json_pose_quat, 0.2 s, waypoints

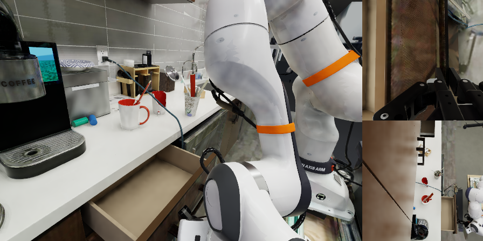R 227 319 85, 59 -38 -71, -77 -2 -64, 14. Camera 91 629 554, 47 -78 -40, -83 -55 9
{"arm": {"position": [0.227, 0.319, 0.085], "rotation": [0.103, -0.611, 0.693, -0.368], "gripper": 0.014}}

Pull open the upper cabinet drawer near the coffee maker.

{"arm": {"position": [0.208, 0.318, 0.086], "rotation": [0.096, -0.606, 0.694, -0.377], "gripper": 0.000}}
